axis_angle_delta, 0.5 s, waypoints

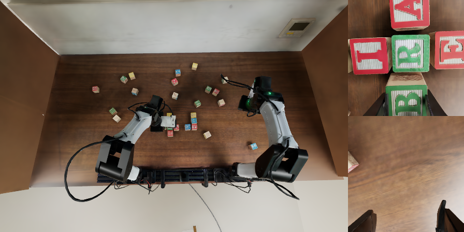R 331 -318 130, 23 -8 -97, -30 -95 1, 55. L 259 115 42, 2 -26 -97, -100 0 -2, 29. Camera 38 53 933, 30 0 -95, -1 -100 0

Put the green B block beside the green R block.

right position: 0.0 0.0 0.0; rotation: -0.28 0.87 0.40 0.1; gripper: 5.5
left position: -0.4 -0.1 -1.0; rotation: 0.32 0.93 -0.19 2.1; gripper: 0.0
